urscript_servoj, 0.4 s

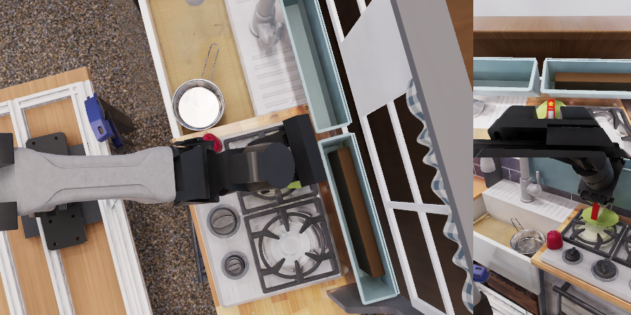R joints -9 92 50 0 -8 -7, 404 -40 69, 76 3 -65, 4 -100 0, 9. Camera 306 -71 894, 2 6 -100, 97 -23 0
servoj([-0.1489, 1.6029, 0.8774, 0.0075, -0.1481, -0.1192])
rq_move(223)

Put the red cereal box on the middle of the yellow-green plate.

servoj([-0.1450, 1.6258, 0.8581, 0.0237, -0.1275, -0.1096])
rq_move(222)
